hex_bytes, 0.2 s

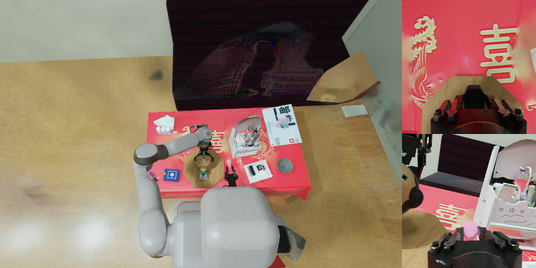R 173 1391 391, -5 28 96, 97 -23 11, 24. L 1 1337 502, 2 99 14, 100 -1 -5, 38. Camera 1491, -2 91 41, 100 2 0

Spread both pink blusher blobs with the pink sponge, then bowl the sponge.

8CE7367838FB8D86ADCAB800800800800800800A42
